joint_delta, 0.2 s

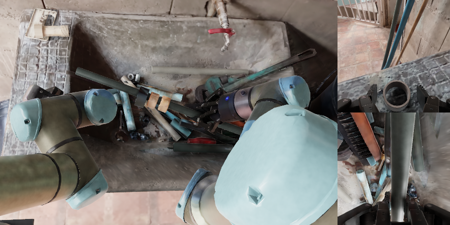R joints 56 -96 153 -139 -59 -105, 346 -207 160, 18 49 -85, -94 34 0, 23. L joints 30 -84 141 -116 -57 41, 351 253 155, 25 66 -71, 94 -34 1, 66. Camera 6 -3 989, 38 -13 -91, -5 -99 12

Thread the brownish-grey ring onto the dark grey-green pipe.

R500500500500500500477 L500502500499500500501
